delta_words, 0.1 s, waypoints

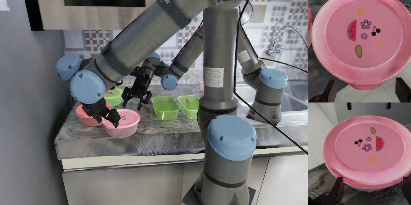R -107 418 878, -34 61 -72, -91 0 42, 74. L -180 412 724, 21 87 45, 90 0 -43, 75. Camera 492, 0 41 91, 100 0 0

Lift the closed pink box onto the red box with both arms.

R down 33 near 3 tipaway 0 open 1 L right 3 down 34 away 1 ccw 1 open 1
